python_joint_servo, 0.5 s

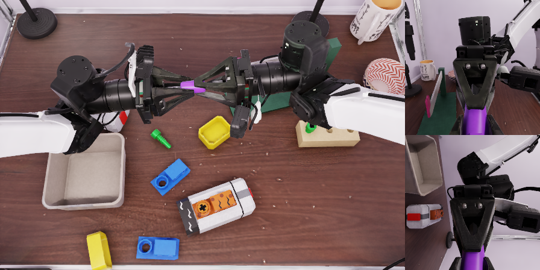R joints 34 114 72 34 -61 -96, 334 2 228, -9 99 -8, 2 9 100, 22. L joints -33 113 56 64 52 -8, 333 27 227, 9 -99 8, -100 -9 3, 21. Camera 3 0 723, 43 0 -90, 0 -100 0
right.servo_j([0.586, 1.991, 1.253, 0.588, -1.072, -1.673])
right.gripper.move(0.022)
left.servo_j([-0.576, 1.965, 0.980, 1.116, 0.899, -0.132])
left.gripper.move(0.021)

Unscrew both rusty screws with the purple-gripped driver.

right.servo_j([0.545, 1.963, 1.221, 0.567, -1.127, -1.694])
right.gripper.move(0.041)
left.servo_j([-0.580, 1.965, 0.980, 1.116, 0.899, -0.132])
left.gripper.move(0.000)
